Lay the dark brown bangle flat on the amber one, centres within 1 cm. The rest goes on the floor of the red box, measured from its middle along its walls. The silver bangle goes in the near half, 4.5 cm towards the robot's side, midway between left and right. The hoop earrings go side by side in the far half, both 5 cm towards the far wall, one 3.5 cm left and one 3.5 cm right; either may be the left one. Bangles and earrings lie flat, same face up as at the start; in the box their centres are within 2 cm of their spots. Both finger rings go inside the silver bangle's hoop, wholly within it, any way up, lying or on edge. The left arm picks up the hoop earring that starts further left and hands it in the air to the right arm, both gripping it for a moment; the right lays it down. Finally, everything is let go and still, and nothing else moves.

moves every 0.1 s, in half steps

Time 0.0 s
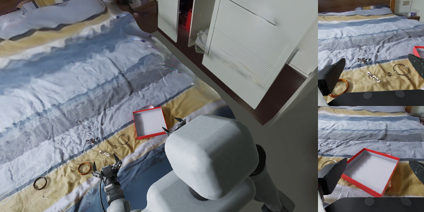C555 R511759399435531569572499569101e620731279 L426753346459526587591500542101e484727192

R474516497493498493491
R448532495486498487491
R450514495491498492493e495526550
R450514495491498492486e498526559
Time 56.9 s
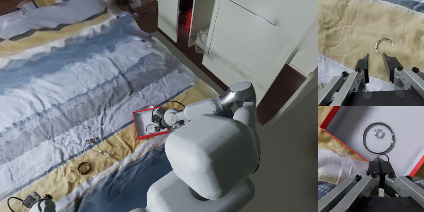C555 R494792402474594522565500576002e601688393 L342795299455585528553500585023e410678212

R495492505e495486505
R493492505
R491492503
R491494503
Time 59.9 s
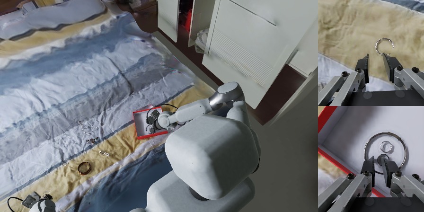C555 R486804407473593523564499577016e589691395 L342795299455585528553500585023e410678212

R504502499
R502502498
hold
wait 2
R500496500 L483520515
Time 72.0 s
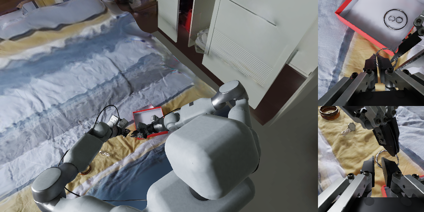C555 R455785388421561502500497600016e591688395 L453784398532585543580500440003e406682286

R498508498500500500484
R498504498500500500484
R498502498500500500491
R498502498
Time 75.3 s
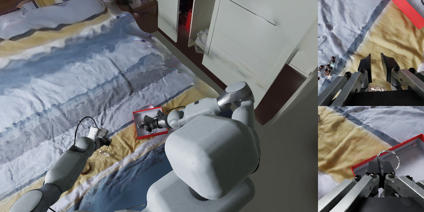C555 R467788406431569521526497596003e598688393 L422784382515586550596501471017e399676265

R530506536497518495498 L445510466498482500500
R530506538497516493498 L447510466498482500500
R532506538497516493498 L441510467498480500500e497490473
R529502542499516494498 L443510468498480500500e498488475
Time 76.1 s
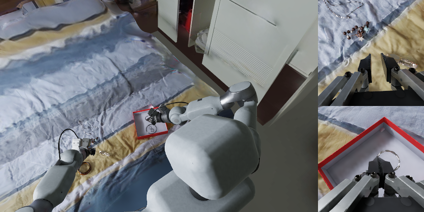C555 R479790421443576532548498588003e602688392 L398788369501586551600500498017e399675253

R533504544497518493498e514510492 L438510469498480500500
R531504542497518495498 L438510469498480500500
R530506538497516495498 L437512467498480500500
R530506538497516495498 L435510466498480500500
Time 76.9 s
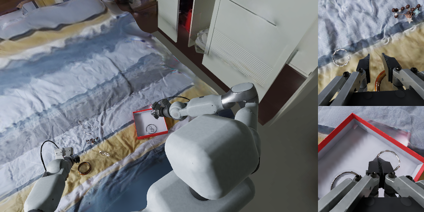C555 R486791432453580538561499579003e604688391 L375792357488587547597500524020e399676246

R504502501 L437510467498480500500
R504502501 L439510467498480500500
R504500501 L441510467498480500500
L463506479500488500500
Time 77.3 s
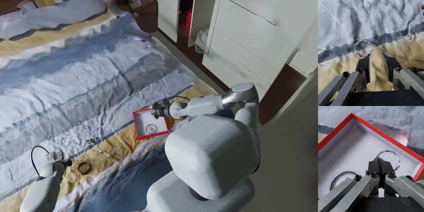C555 R487791432453580538562498579003e604688391 L362794351481588544592500538021e400677244

L471506483500492500500
L472504485500490500500
L470504485500490500500
L476504488500492500500e499492506
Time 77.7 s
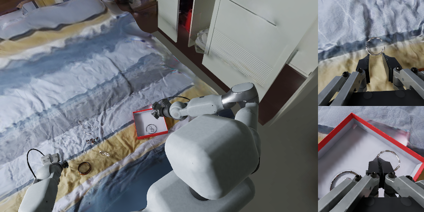C555 R487791432453580538562498579003e604688391 L357794348479588543590500544021e400677244

L481504491e499492508
L485502491498496500500
L487502494
L485502493500496500500
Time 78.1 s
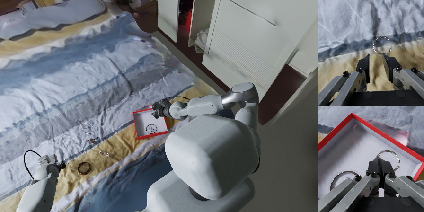C555 R487791432453580538562498579003e604688391 L354795346478588542588500547021e399676245

L487504492
L491504492500496500500
L495502495
hold
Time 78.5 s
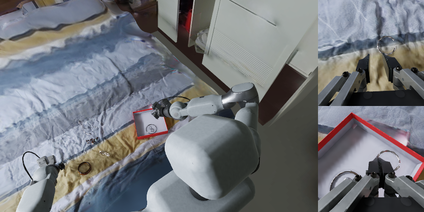C555 R487791432453580538562498579003e604688391 L352795346477588542588500548021e399676245

hold
hold
R498520502
R497538504
R498534500
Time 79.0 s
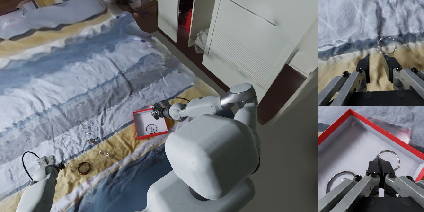C555 R487794432453579539562498579003e603690391 L352795345477588542587500549021e399676245

R500528500
R496524501
R496528499
R496524499
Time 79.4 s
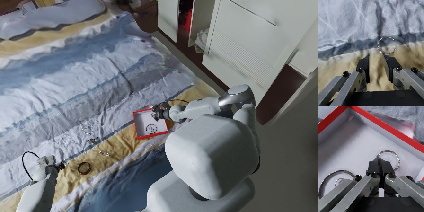C555 R487800433453580539562498579003e601692391 L352795345477588542587500549021e399676245

R498516500
R498514498
R496514499
R494516497
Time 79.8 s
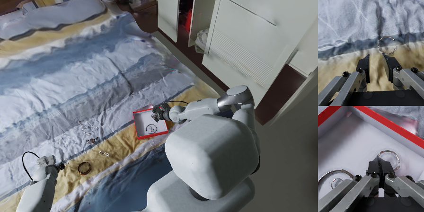C555 R487802433453580539562498579003e600693391 L352795345477588542587500549021e399676245

R496514497
R496512497
R496508497500500500520
R496504497500500500520
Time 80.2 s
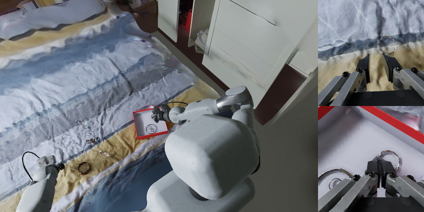C555 R487804433453580539562498579011e599694391 L352795345477588542587500549021e399676245

R496502497500500500516
R496500497500500500505
R496500497
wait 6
R500496500 L500506510500488500500
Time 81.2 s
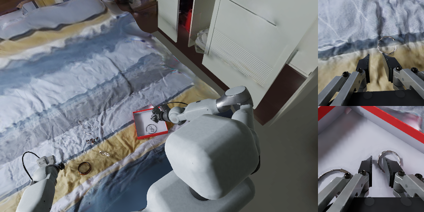C555 R486804432453580539562498579022e599694391 L351795345476588541586500551021e399677245

R500490500 L500510522500474500500
R500478502 L506518534500472500500
R501468504 L508522534500474500500
R507446505500500500516 L505520517500486500500
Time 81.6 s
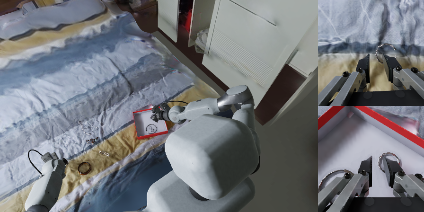C555 R486801432454580538562498579022e600693391 L351798350469588536576500565021e399680251

R513430504500500500516 L503514507
R513434508502500502511 L496510499
R528448503502500502519 L500508502
R551456501500500500517 L502508502
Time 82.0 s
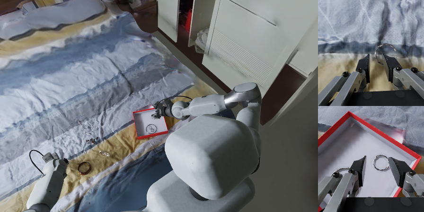C555 R490790432453580538562498579041e607687391 L352800350468588536575500566021e400681252

R556458506500500500512 L502506502
R556464504500500500519e560482472 L502506502
R564472503500500500516e563484466 L502508502
R566478504500500500511 L502508500
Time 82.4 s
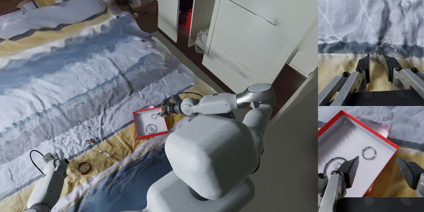C555 R504783433453580538562498579067e620682384 L351801351468588536575500566021e400682253

R566478504500500500519 L502506500500500500479
R563478501500500500517 L504506499498500500479
R560480504502500500512 L502504498498500500487
R538486501
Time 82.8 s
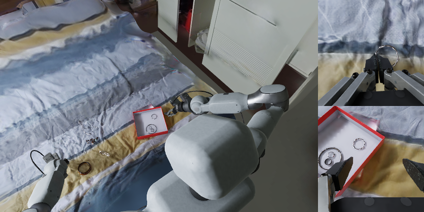C555 R515779433453580538562498579084e629677379 L351802350468588535574500567002e400682253

R532488502500502500516
R528488501500500500516
R532490504500500498512
R526492503
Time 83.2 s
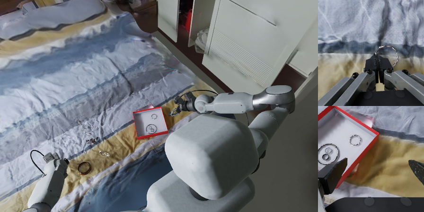C555 R521777433453580538562498579100e633675376 L351802351468588535575500567002e400682253

R520492501
R518494503
R518494503
R518494503
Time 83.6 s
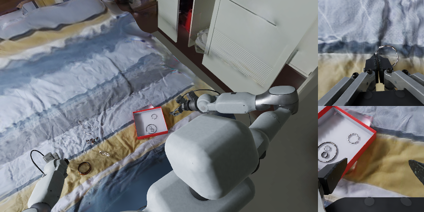C555 R524776434453580538562498579100e635673374 L351802351468588535575500567002e400682253

R518494501
R514496500
R508498501
R504498503
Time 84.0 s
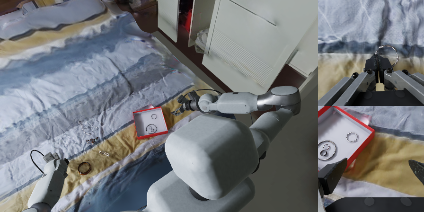C555 R525776434453580538562498579100e636673373 L352802351468588535575500567002e400682253

R504498503
R504498503
R504498503
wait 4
L502500500500500500514
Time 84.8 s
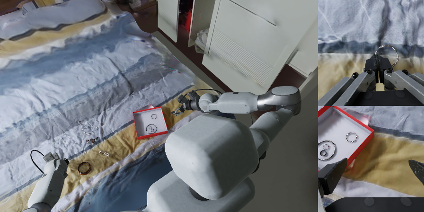C555 R526776434454580538562498579100e636672372 L352802351468588535575500567002e400682253

L502500500500500500510
L500500500500500500508
L504502501
L504502501
L504502503
L506506501
L506510501
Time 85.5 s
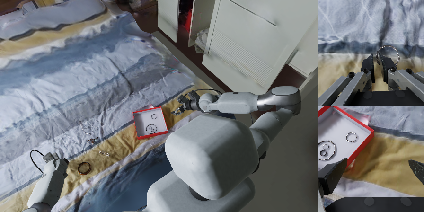C555 R526776434454580538562498579100e636672372 L351802350468588535574501567010e400682253

L506510501500502500490
L500500500500500500490
L500500500500500500495
hold
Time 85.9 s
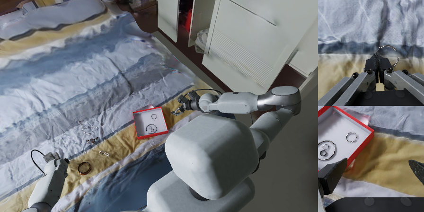C555 R526776434454580538562498579100e636672372 L352802351468588536575500566002e400682253

hold
L498494498
L498490498
L498478500
L496466501
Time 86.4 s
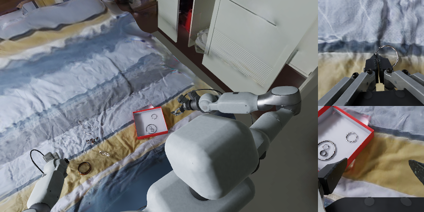C555 R526776434454580538562498579100e636672372 L352800350469588535575501566002e400681252

L519450520502502500499
L540436536
L535454535
L513478521
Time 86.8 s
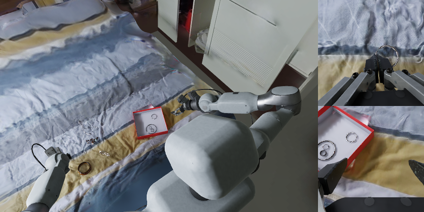C555 R526776434454580538562498579100e636672372 L358792354469588536576500565002e399678251

L496494501
L496494501
L496494501
L498494502
L497496504
L497496504
hold
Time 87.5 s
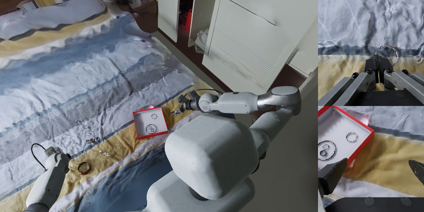C555 R526776434454580538562498579100e636672372 L357792354469588536576500565002e399678251

hold
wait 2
L524500516500504500499
L549500535500506500499
L553500536500506500499
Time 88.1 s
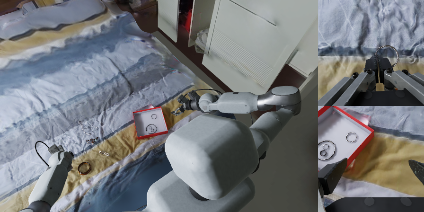C555 R526776434454580538562498579100e636672372 L362791358469588536577500564002e399679253

L555500536500506500499
L557502534500506500499
L568502542500508498499
L566502540500506498499
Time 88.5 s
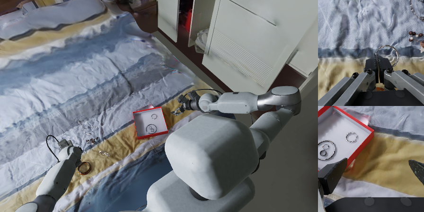C555 R526776434454580538562498579100e636672372 L371791365470588537579500561002e399679257

L564502540500506500499
L564504538500508500499
L564504538498508498499
L564502540498506498499
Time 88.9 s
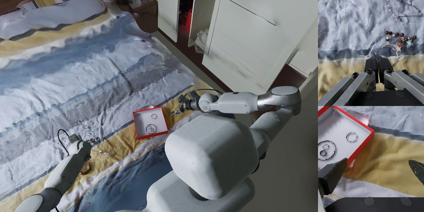C555 R526776434454580538562498579100e636672372 L384791373472588538581500558002e400682264

L562500539500506500499e507524528
L564502540500506500499e510528526
L568506538500506498499
L566502538500508498499
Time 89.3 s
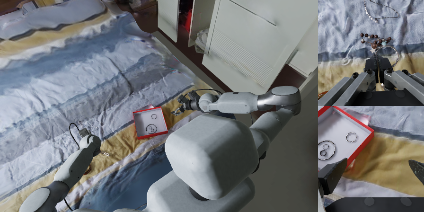C555 R526776434454580538562498579100e636672372 L394791381473588540583500556002e402685269

L562502537500506500499
L562502539498506500499
L564502538498506500499
L557502536500506500499
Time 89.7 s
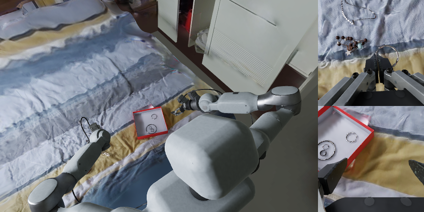C555 R526776434454580538562498579100e636672372 L408791390475588541586500552002e404688278

L558502539500506500499e518526534
L557504536e519526532
L559504537500506498499
L558504539500506500499
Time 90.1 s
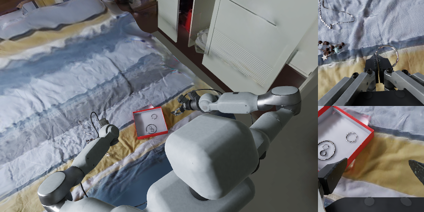C555 R526776434454580538562498579100e636672372 L418791397477588542587500549002e408691285

L555502536500506500499
L560502537
L557502536500504500499
L556504538500506500499
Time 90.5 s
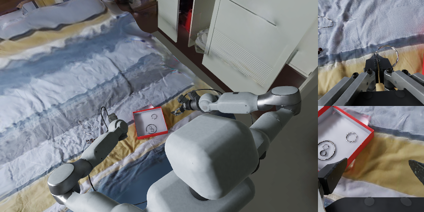C555 R526776434454580538562498579100e636672372 L430791405478588543589500546002e412693293

L555504536498506500499
L557504536498506500499e534524538
L557502536e535524535
L557504536500504500499
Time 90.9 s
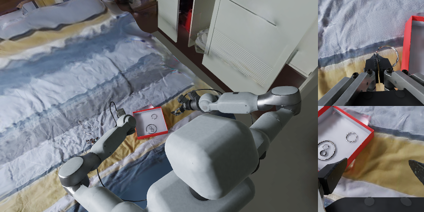C555 R526776434454580538562498579100e636672372 L443791414480588544591500542002e419697302

L558504539500506500499
L555502536500506500499
L553502536498506502499
L553504536
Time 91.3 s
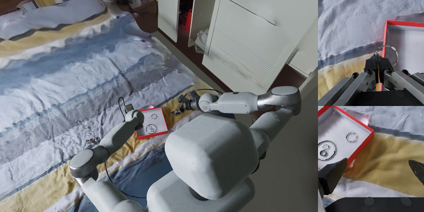C555 R526776434454580538562498579100e636672372 L454791421482588544593500538002e426698310

L551502535500504500499
L529502521
L522504516
L524504514498502502499
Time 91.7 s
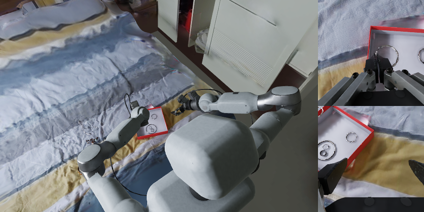C555 R526776434454580538562498579100e636672372 L461791426483588545593500536002e432699315

L528504515498504500499
L518502511
L513502508
L515502509500502500499
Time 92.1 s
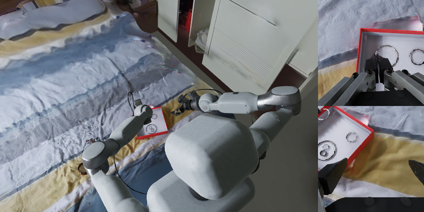C555 R526776434454580538562498579100e636672372 L465791429483588544594500535002e435699318

L513502508
L509504506
L511504506
L510504504500502502499
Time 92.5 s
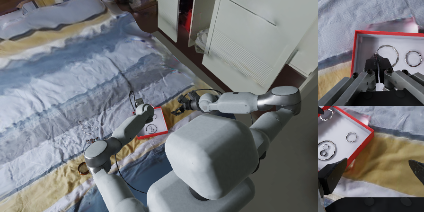C555 R526776434454580538562498579100e636672372 L467790431484588545594500535002e437699319

L506504501
L503504496
L501504496
L501504496
L501504496
L501504496
L501504496
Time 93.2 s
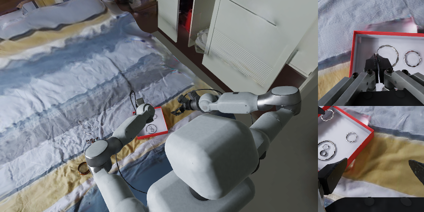C555 R526776434454580538562498579100e636672372 L468791431483588545594500534002e438699320

hold
hold
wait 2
L498520502
L495538505
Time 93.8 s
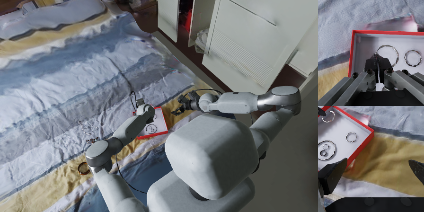C555 R526776434454580538562498579100e636672372 L468793431484588545594500533002e438700320

L493532503
L491526503
L495524505
L498528502
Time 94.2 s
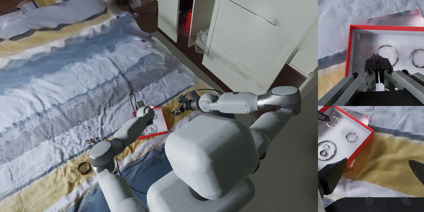C555 R526776434454580538562498579100e636672372 L467799431484588545594500534002e441702320

L498524502
L496514501
L496512501
L497512504
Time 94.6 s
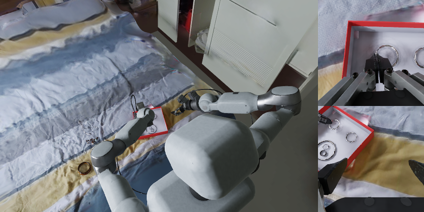C555 R526776434454580538562498579100e636672372 L467802431484588545594500534002e442704320

L498516502
L498514502
L498512502
L500506502500500500521
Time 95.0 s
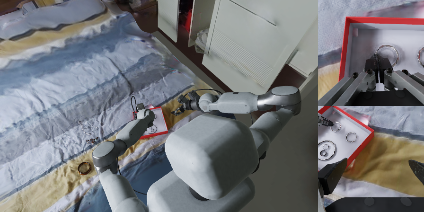C555 R526776434454580538562498579100e636672372 L467804431484588545594501534002e443705320

L500502502500500500521
L498500502500500500517
L502502500500500498506
hold
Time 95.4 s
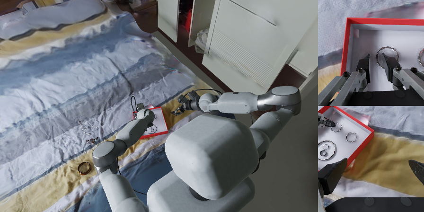C555 R526776434454580538562498579100e636672372 L467804432483588545594501534020e443704320

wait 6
L502496500
L502492500
L502478500
L500466502
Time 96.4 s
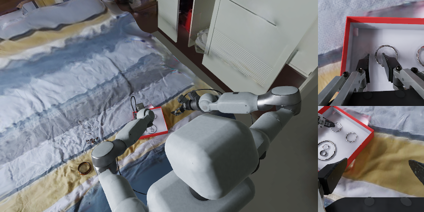C555 R526776434454580538562498579100e636672372 L467803431484588544594500534021e442703320

L499440504
L502422500
L507410495502500500540
L511408486502500500540
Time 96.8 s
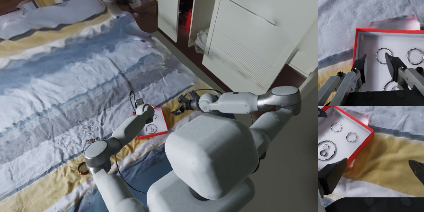C555 R526776434454580538562498579100e636672372 L467789429483588544594501535041e436699319

L516414476502502498540
L517420471502502498540
L511450482502502500539e480494486
L508476499502502500527
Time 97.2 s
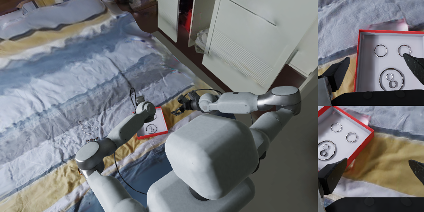C555 R526776434454580538562498579100e636672372 L469778424483588544594501534088e431695316

L502496500500500500512
hold
L500496502
L499496504
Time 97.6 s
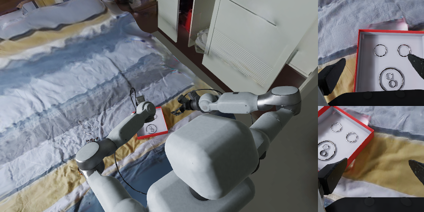C555 R526776434454580538562498579100e636672372 L469777424484588544594501533100e431696316

L500498502
hold
hold
hold
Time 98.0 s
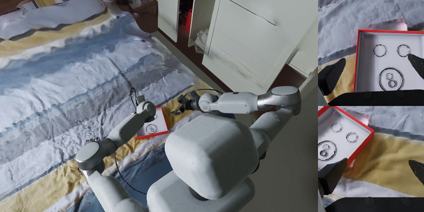C555 R526776434454580538562498579100e636672372 L470777424484588544594501533100e431696316

hold
hold
hold
hold
